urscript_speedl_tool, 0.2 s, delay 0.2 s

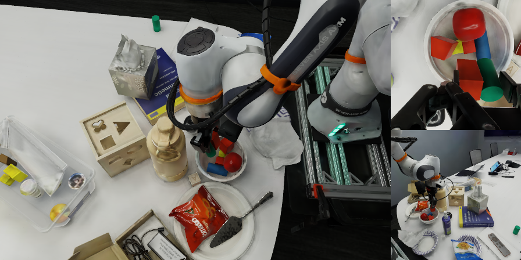R 43 719 333, 13 99 -11, -48 -4 -88, 54. Camera 848, 0 89 46, 100 0 0

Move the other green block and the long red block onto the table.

speedl(in_tool([0.000, 0.000, 0.000, 0.00, 0.00, 0.00]), a=5)
rq_move(216)
